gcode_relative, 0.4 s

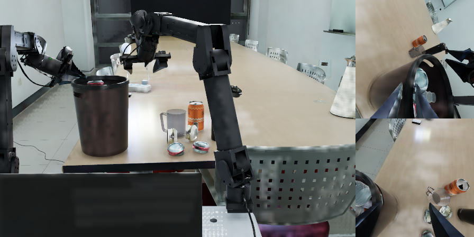R 437 -28 271, 70 20 -68, 27 -96 -1, 75. L 438 190 244, 37 -80 -46, -41 -59 70, 19. Camera -854 -151 488, 96 0 -29, 0 -100 -1

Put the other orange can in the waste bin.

T1 G91 G1 X45.1 Y-64.9 Z-46.4 A0.1 B-4.5 C-23.2 S86.9
T2 G91 G1 X0.0 Y0.0 Z0.0 A0.0 B0.0 C0.0 S14.5
